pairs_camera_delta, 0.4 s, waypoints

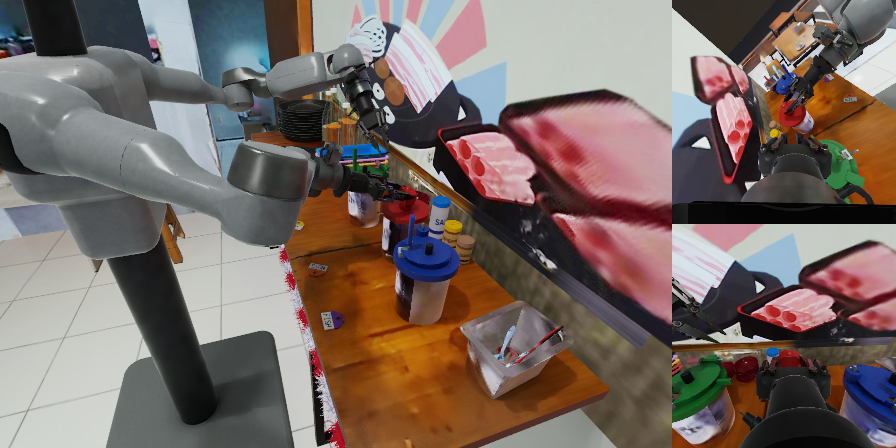R 182 -80 857, 92 14 38, 26 51 -82, 48. L 137 -207 942, 36 92 -15, -86 39 33, 22. Camera 590, -1 -85 -53

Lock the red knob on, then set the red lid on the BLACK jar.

R: position x=+0 y=+0 z=+0 rotation rx=+0.0 ry=-0.1 rz=+0.1 grip=+13 | L: position x=+0 y=+1 z=+0 rotation rx=+0.1 ry=+0.1 rz=+0.0 grip=+1
